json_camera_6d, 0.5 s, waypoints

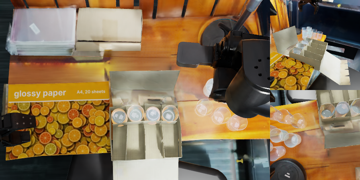R 216 -27 831, 0 24 97, 12 -96 24, 105. L -240 97 798, 89 -1 45, -40 43 81, 105. Camera 990, 0 -23 -97
{"right": {"position": [0.216, -0.027, 0.831], "rotation": [-0.993, -0.119, 0.027, 0.122, -0.964, 0.236], "gripper": 0.105}, "left": {"position": [-0.240, 0.097, 0.798], "rotation": [0.208, 0.901, -0.381, -0.402, 0.434, 0.806], "gripper": 0.105}}

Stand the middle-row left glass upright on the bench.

{"right": {"position": [0.217, -0.032, 0.828], "rotation": [-0.993, -0.116, 0.029, 0.119, -0.965, 0.233], "gripper": 0.105}, "left": {"position": [-0.240, 0.097, 0.798], "rotation": [0.208, 0.901, -0.381, -0.403, 0.434, 0.806], "gripper": 0.105}}
